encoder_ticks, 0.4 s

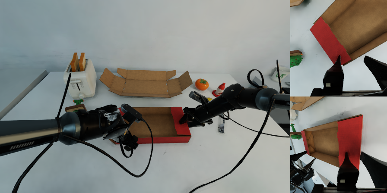R joints 5 99 -57 41 47 -20, 328 -160 66, 13 49 -86, -2 -87 -50, 38. L joints -46 91 -52 23 43 -27, 261 107 66, 33 1 -94, -56 -80 -21, 69. Camera 15 32 512, 73 -2 -68, -1 -100 2
2106,3172,1400,2517,2584,1820,38,1530,3083,1458,2313,2537,1746,69

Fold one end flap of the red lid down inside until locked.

2274,3196,1329,2075,2552,2264,30,1527,3082,1452,2312,2551,1743,69
